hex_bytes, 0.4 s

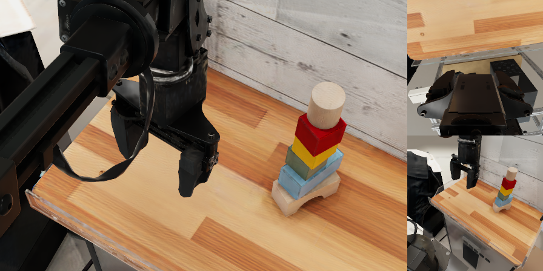R -33 452 276, -4 98 -20, 79 -9 -61, 56. Camera 610, 0 83 55, 100 0 0

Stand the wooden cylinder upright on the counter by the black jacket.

9098B76E58538C36ED000
